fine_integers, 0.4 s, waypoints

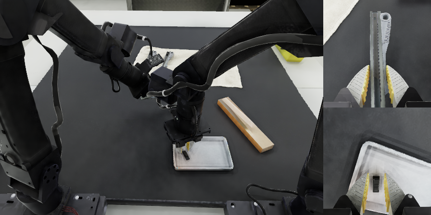R 175 -27 21, 0 0 -100, 40 -92 0, 18. L 341 58 77, 30 -60 -74, -90 -43 -2, 22. Camera -185 19 509, 73 3 -69, 4 -100 0
17476,-2714,2136,30753,6379,-12,1815,34149,5765,7744,22263,-14096,8679,2152

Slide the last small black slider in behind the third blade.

17288,-2817,1717,30708,6332,-273,1784,34169,5758,7758,22260,-14097,8689,0
